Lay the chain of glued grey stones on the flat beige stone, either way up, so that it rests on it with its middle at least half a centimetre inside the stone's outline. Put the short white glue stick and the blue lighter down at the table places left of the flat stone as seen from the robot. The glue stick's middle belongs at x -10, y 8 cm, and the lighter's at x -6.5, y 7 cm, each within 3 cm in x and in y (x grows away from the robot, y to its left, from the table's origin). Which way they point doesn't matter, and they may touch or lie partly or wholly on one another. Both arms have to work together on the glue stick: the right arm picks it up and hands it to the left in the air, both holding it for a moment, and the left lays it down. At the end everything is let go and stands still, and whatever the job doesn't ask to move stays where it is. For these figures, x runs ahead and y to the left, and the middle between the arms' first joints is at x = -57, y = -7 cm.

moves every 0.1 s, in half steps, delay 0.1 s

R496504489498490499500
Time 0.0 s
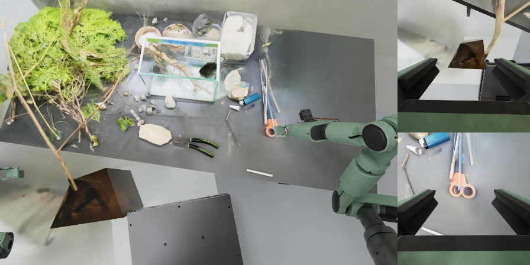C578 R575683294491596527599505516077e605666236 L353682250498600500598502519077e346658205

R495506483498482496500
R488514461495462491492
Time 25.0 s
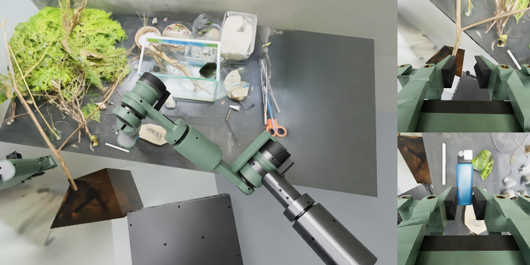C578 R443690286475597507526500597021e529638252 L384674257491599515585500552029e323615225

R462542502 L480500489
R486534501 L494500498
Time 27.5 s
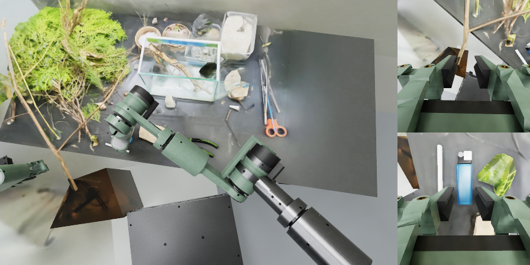C578 R436704286475597507527500596033e525638248 L381674255491598515586501550029e319616221

R514442493
R519414487
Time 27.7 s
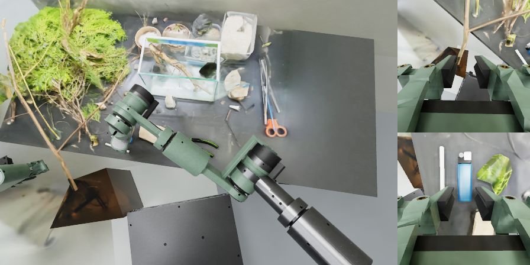C578 R437700285475597507527500596033e526638248 L381674255491598515586501550029e319616221

R535408467500520500500
R551414447500538500500
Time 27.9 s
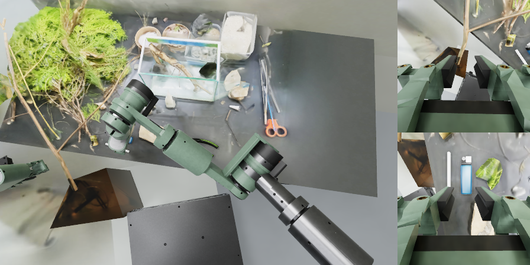C578 R439690283475597508530500595033e526638249 L381674255491598515586501550029e319616221

R558432439500542500500
R562450437500546500500
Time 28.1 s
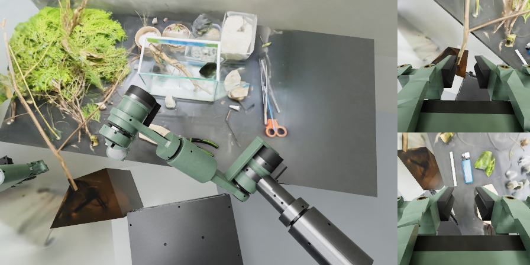C578 R445681277477597512545500589033e527640247 L381674255491598515586501550029e319616221

R544468453500534500500
R527484473500518500500e504504501
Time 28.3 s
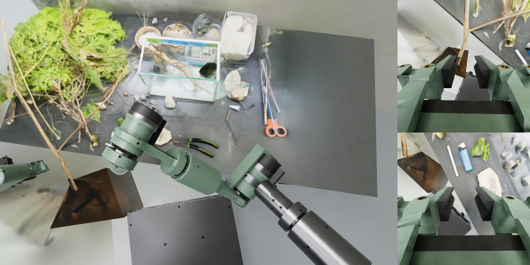C578 R451676271479597515559500581033e527643244 L381674255491598515586501550029e319616221

R512492489500508500500e507498511
R503498497
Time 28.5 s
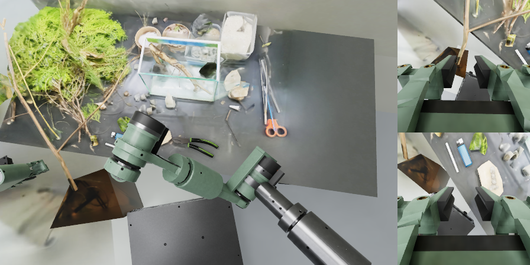C578 R453675268479596516564501577033e527643244 L381674255491598515586501550029e319616221

hold
hold
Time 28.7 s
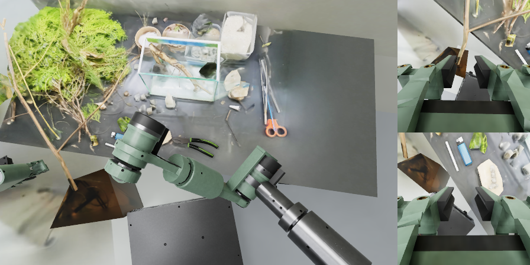C578 R454675268480597516564501577033e528643244 L381674255491598515586501550029e319616221

hold
hold
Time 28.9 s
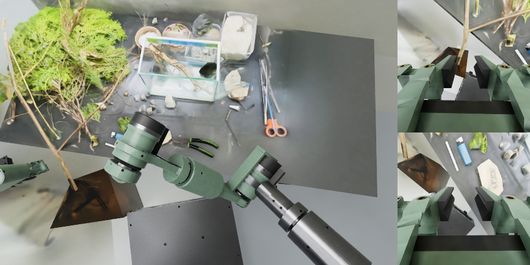C578 R454675268480597516564501577033e528643244 L381674255491598515586501550029e319616221

hold
hold
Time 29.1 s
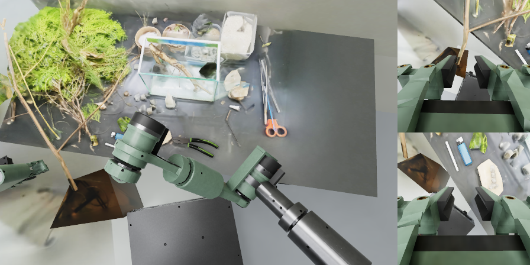C578 R454675268480597516564501577033e528643244 L381674255491598515586501550029e319616221

hold
hold
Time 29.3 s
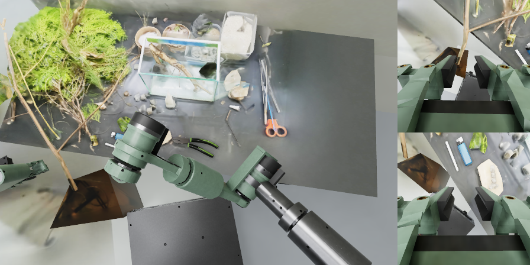C578 R454675268480597516564501577033e528643244 L381674255491598515586501550029e319616221

hold
hold
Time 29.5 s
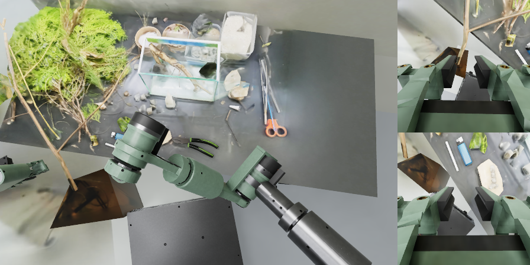C578 R454675268480597516564501577033e528643244 L381674255491598515586501550029e319616221

hold
hold
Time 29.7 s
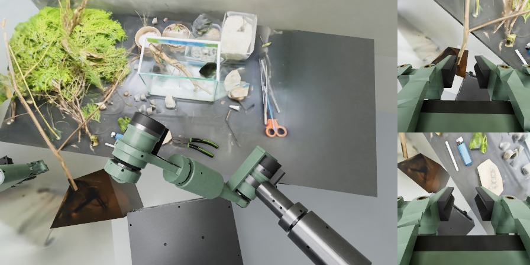C578 R454675268480597516564501577033e528643244 L381674255491598515586501550029e319616221

done
